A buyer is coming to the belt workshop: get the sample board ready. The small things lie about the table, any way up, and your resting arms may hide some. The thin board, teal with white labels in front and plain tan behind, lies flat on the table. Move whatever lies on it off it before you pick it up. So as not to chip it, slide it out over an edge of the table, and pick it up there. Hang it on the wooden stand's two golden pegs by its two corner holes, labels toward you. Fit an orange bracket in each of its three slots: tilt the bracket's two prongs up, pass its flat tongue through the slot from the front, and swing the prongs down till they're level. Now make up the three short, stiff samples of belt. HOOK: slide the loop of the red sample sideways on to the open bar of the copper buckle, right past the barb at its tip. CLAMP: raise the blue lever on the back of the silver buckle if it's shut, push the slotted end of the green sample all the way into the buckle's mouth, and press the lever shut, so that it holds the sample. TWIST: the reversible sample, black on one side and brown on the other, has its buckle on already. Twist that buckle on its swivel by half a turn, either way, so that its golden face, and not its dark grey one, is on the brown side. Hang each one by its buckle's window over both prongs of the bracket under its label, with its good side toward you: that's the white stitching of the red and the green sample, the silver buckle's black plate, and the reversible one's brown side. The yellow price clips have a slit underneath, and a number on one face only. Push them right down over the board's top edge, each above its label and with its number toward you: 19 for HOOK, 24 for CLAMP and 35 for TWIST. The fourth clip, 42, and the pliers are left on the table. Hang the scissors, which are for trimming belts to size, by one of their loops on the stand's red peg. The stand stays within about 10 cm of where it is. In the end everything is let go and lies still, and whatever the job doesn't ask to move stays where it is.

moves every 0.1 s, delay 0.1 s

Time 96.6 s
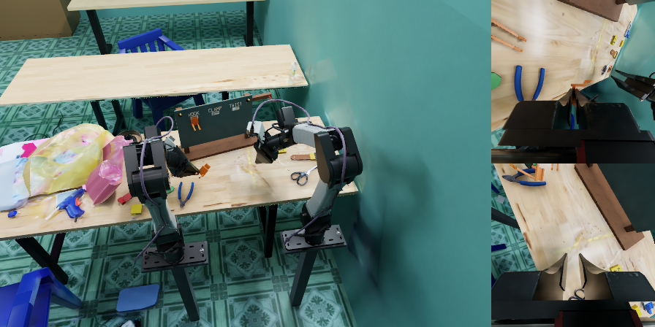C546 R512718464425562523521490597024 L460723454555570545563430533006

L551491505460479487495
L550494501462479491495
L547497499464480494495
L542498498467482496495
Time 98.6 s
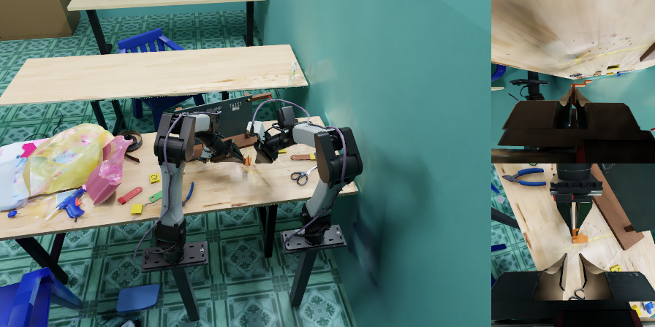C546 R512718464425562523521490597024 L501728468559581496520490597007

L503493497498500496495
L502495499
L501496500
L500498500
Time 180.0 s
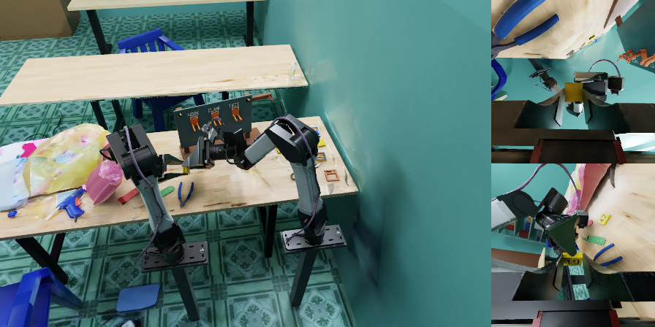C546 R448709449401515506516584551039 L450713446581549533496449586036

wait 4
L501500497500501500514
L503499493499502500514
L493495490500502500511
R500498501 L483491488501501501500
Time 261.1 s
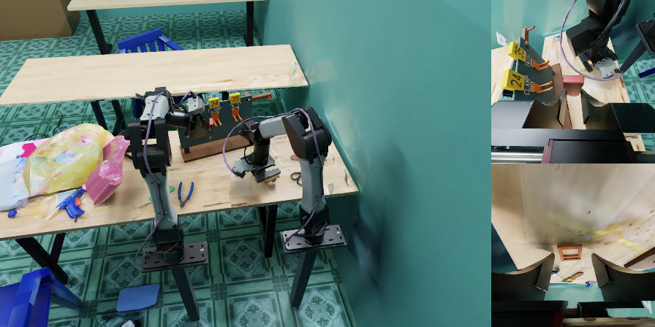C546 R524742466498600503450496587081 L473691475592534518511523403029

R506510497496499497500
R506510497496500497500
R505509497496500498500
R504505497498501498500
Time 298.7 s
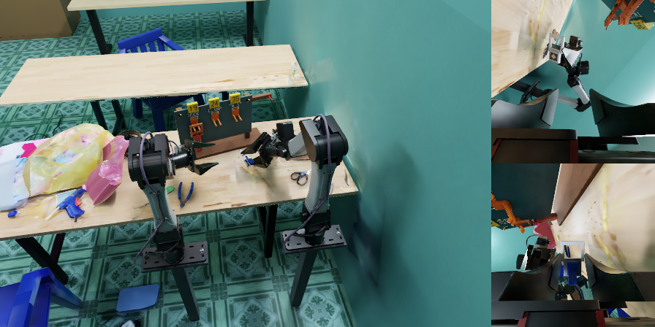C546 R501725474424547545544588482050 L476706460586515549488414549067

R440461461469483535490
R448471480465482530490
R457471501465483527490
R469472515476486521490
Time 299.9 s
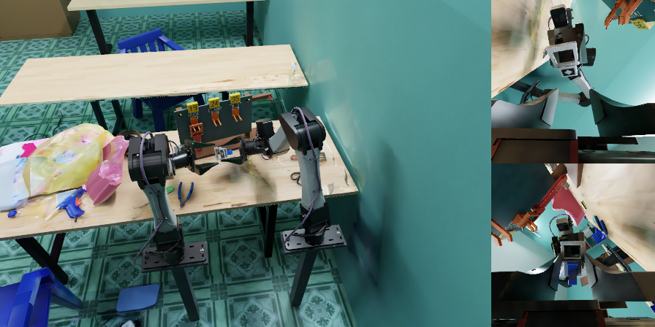C546 R479717471403524504517578439050 L476707460586515548488414549067

R497492496502498502490
R498495497
R499497498
R500497499
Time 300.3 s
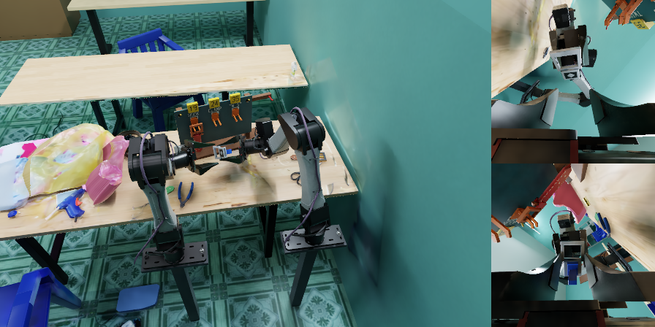C546 R478715470402522503516579440050 L476707460586515548488414549067

R500498500
R500498500
R500498500
R500498500
hold
R500498500
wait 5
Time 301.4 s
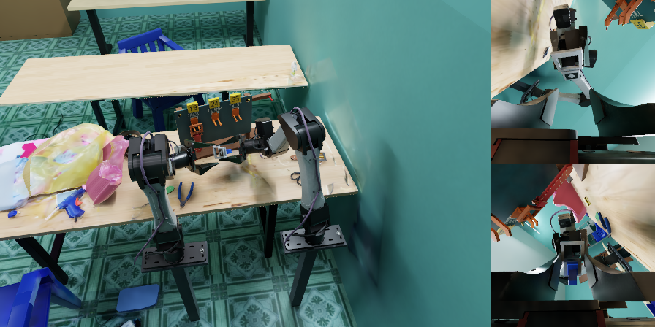C546 R477715470402521503516579441050 L476707460586515548488414549067

hold
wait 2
L502505511496493502500
L503511522491486504500
L510512523489485504500
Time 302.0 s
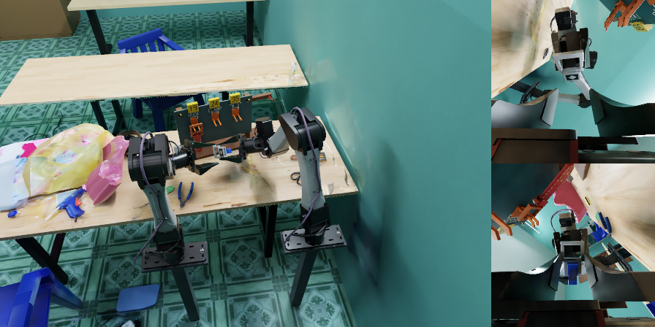C546 R477714470402521503516579441050 L476707461585517550487414550067

L517511519488487504500
L518507511491492502500
L515502506494496500500
L508499504497497500500
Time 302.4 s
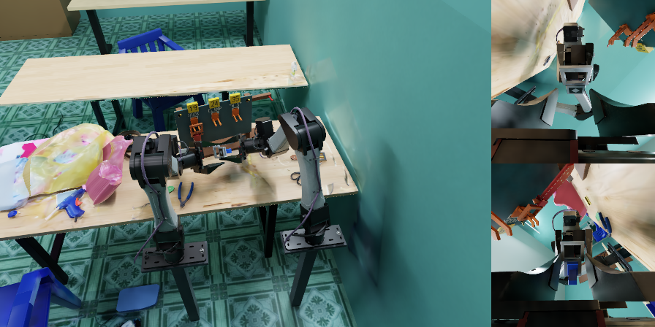C546 R477714470402521503516579441050 L481711464580525555485420558067

L503497504
L502497503
L502496502
L502496502
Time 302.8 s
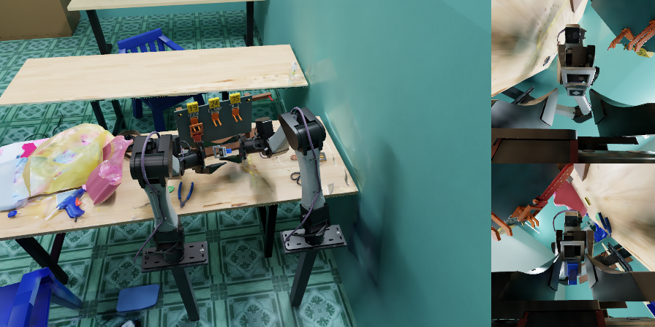C546 R477714470402521503516579441050 L482712465579527555484422561067

L502496502
L502495502
L501495501
L500495501
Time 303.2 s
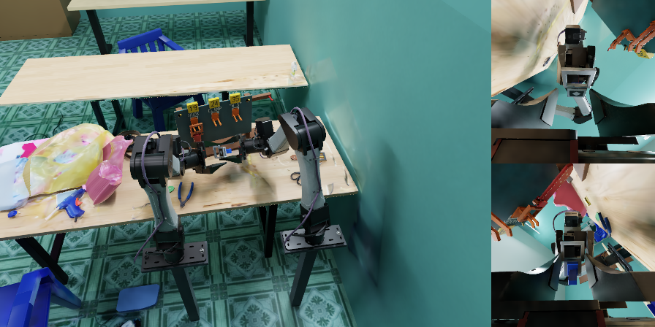C546 R477715470402522503516579441050 L482712465579527556484422561067

L500495501
L500495501
L500495501
L500495501
L500496501
L500497501
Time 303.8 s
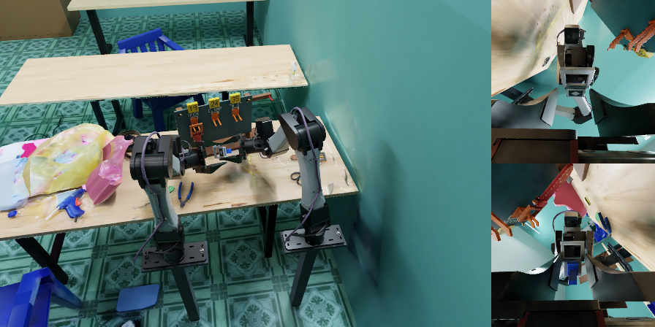C546 R477715470402522503516579441050 L482711465578527556484422560067

hold
hold
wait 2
L500498501501501500460
L500498501501501500460
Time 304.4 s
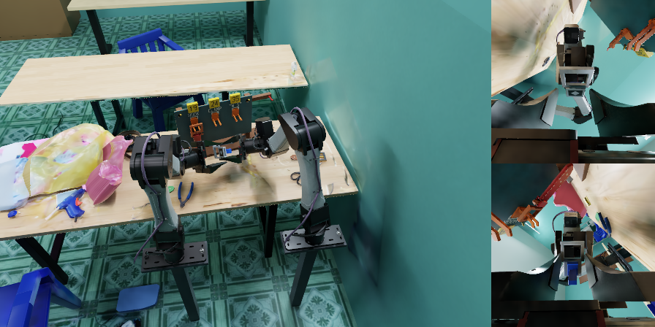C546 R477715470402522503516579441050 L482711465578527556484422560059

L500498501501500500473
L500500500500501500488
L500500500500501500488
L500500500500501500488
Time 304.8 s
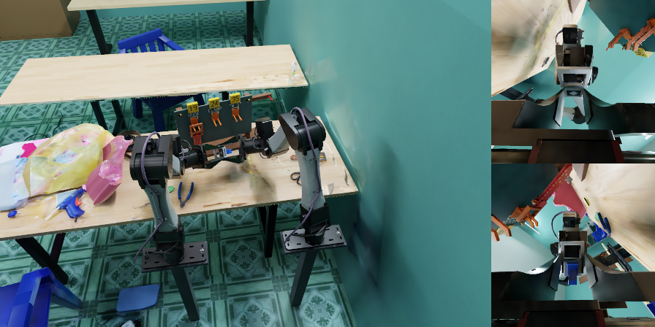C546 R478715470402522503516579441050 L482711465578527556484422560038

hold
hold
hold
hold
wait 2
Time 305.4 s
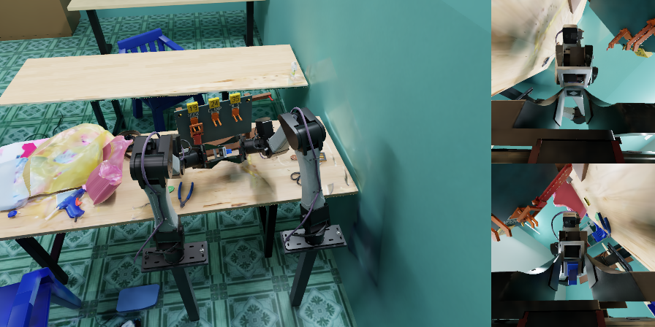C546 R478715470402522503516579441050 L482711465578527556484422560038

R500500498501499500514
R501502496500498500514
R514501494500498499511
R527501493499499499500 L500502498
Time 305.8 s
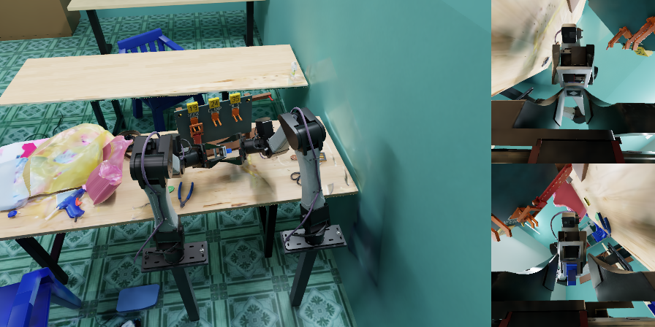C546 R478715470402522503516579441062 L482710466579526556484421559038

R533498494499500499500 L500505497500500501490
R536496498499501500500 L500508497500500502490
R524503505499505497500 L490502499506499505490
R514510510499508494500 L479496502512498507490
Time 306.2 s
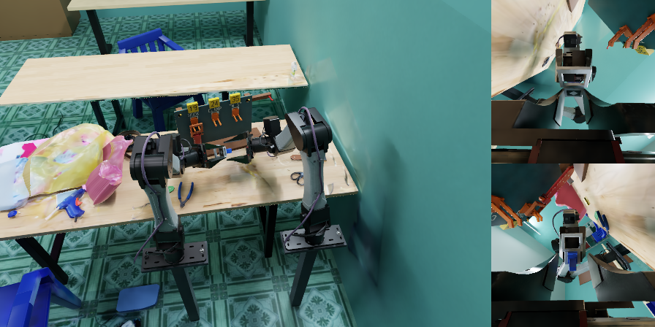C546 R485713471403522506515580441062 L483710466579526556486420558038

R507514503499518488495 L480502499512500504490
R506516498500528481495 L484507496510503501490
R511513492502535478492 L494513492503505499490
R512509494504537476495 L499520491497504498490
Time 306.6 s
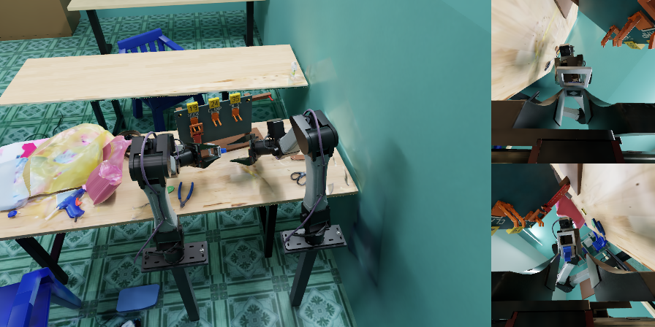C546 R488715469408533521514579440057 L477710466578524558489414550038

R518513498504539475500 L499516492496502498490
R524517501504541474500 L499511494
R510505494506533481500 L499508494
R497492487509524487500 L498509495
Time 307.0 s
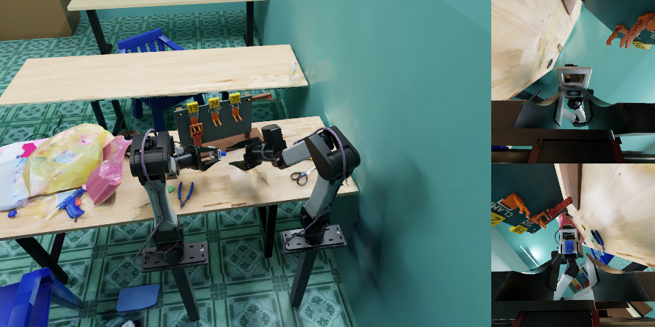C546 R488712463426545550512582445053 L477713465580523555489415551038

R497494494506516492500 L498509495
R506503505502513494500 L498510495497499500490
R514513512499512495500 L498508496
R512513510498509495500 L499505498
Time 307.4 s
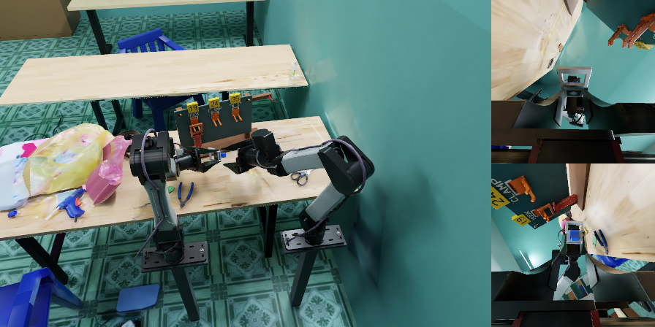C546 R484707457434544561511586451053 L477714464580524555489415552038

R509512508498506496500 L499503499
R508510507498505497500 L500502500
R506509505499503498500
R504508503499502498500
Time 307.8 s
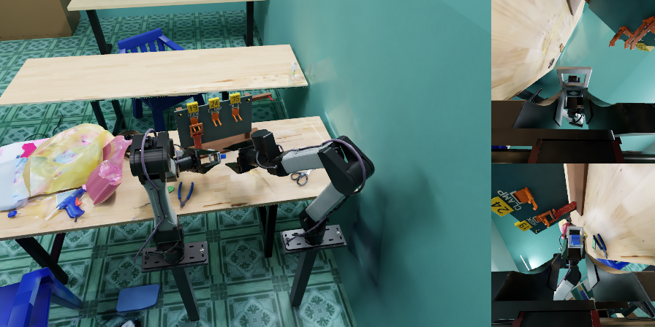C546 R486708459438545564511586450053 L477715464580524555489416553038

R503507502
R502504502
R501503501
hold
